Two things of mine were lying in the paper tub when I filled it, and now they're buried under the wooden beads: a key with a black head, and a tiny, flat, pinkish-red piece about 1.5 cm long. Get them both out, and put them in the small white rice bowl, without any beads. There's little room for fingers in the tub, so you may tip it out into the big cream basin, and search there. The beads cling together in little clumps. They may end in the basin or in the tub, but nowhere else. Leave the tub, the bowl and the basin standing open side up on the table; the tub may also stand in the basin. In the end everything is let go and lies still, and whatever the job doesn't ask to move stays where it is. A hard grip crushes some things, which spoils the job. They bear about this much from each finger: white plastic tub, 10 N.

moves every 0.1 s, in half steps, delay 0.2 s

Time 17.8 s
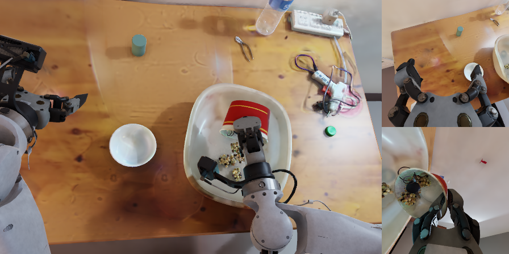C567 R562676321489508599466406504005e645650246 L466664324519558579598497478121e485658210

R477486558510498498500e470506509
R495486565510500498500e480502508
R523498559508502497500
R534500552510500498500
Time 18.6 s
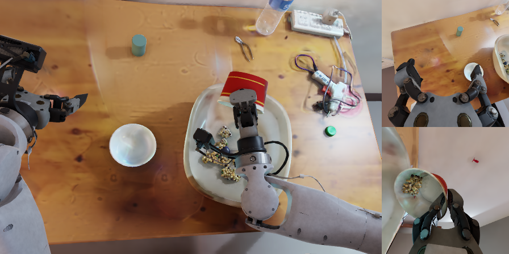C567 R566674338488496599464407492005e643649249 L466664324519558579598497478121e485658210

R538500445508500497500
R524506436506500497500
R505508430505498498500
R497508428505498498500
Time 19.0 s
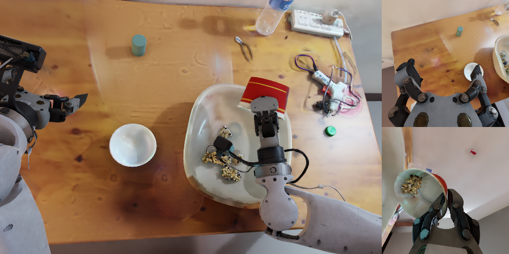C567 R574671331489489599462409486005e650648246 L466664324519558579598497478121e485658210

R480504431504498497500
R469498434504498497500
R452490446506498501500
R443490454507498499500
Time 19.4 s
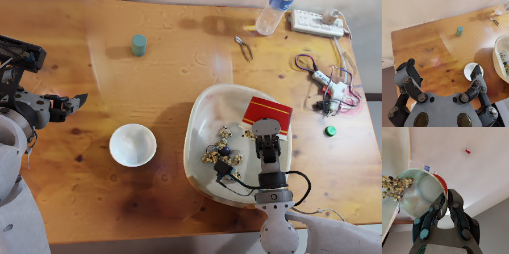C567 R574671318488485598460410481005e651649241 L466664324519558579598497478121e485658210

R437488474507498499500
R433488490507498499500
R442486512507500499500
R456488524507500499500e457502534
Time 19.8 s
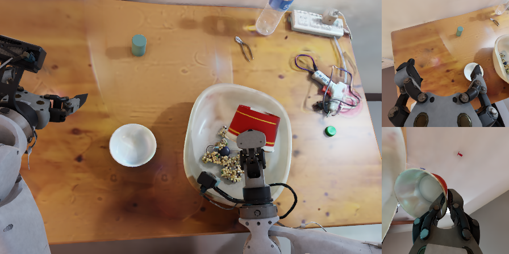C567 R562668311488479597459412476005e643653242 L466664324519558579598497478121e485658210

R467490528507500499500e467496537
R478492516
R488494514
R492498516503498499500
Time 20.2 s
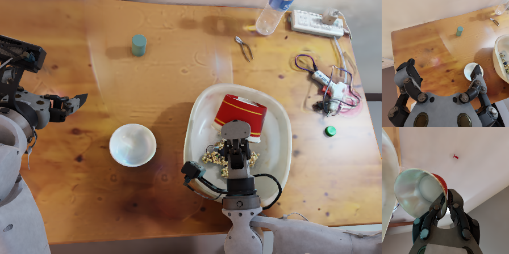C567 R556666316488475596459413473005e636654246 L466664324519558579598497478121e485658210

R493496519
R494494515
R495494513503500499500
R495496513e493492519
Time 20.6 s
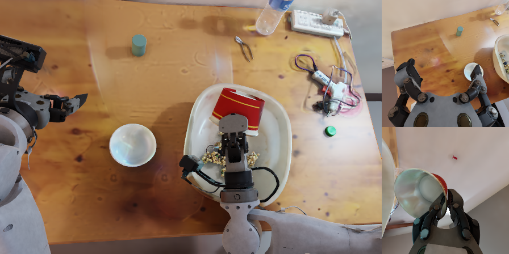C567 R554665319487474596459414471005e635653248 L466664324519558579598497478121e485658210

R494498512e493490521
R492496511
R495498506
R496500500
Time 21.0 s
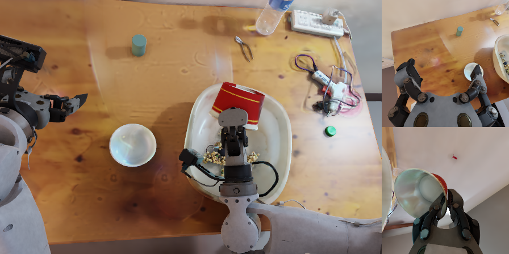C567 R554664322488473596458414471005e634652250 L466664324519558579598497478121e485658210

R496502498
R496502498
R496502498
R496502498
R496502498
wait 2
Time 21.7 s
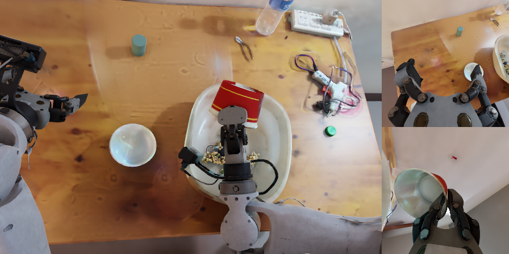C567 R554664322488473596458414470005e634652251 L466664324519558579598497478121e485658210

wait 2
R512500499495502504500
R523502499486502509500
R541502499477506515500
R552500500472508519500
R555498499471508521500 Le480496490
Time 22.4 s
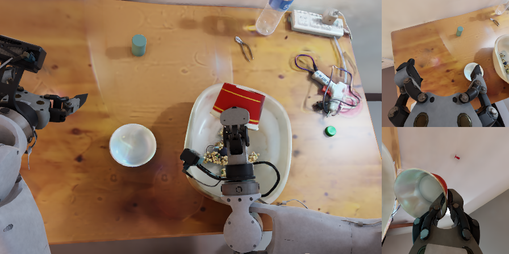C567 R557665322491482598463409480005e637651249 L466664324519558579598497478121e484658209

R555498499469506520500e545502456 Le477496488
R555498499469506520500e544506446
R560502497469510520500
R556500497471510521500 L516504499500504500500
